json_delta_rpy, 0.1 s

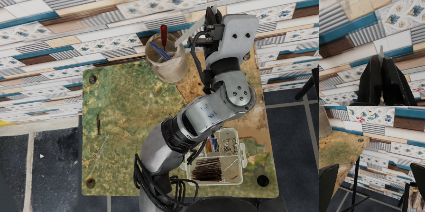R 243 -274 192, 87 40 -28, 40 -92 -6, 82. L 430 5 436, 99 12 -5, 9 -91 -40, 2. Camera 147 -5 870, 25 24 -94, -2 -97 -25

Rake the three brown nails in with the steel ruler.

{"left": {"position": {"x": 0.7, "y": 1.6, "z": -1.5}, "grip": 0.00}}
